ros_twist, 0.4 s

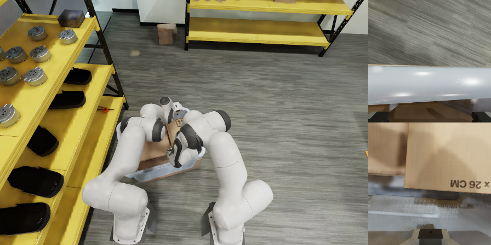R 395 12 294, 1 1 -100, 39 -92 -1, 0. L 729 102 281, 27 -12 -96, 32 -92 21, 75. Camera -164 -13 1559, 55 1 -84, 5 -100 2

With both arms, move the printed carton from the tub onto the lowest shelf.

right_twist: {linear: {x: -0.001, y: 0.001, z: 0.001}, angular: {x: 0.00, y: 0.00, z: 0.00}}
right_gripper: {position: 0.000}
left_twist: {linear: {x: 0.000, y: 0.000, z: -0.001}, angular: {x: 0.00, y: 0.00, z: 0.00}}
left_gripper: {position: 0.078}
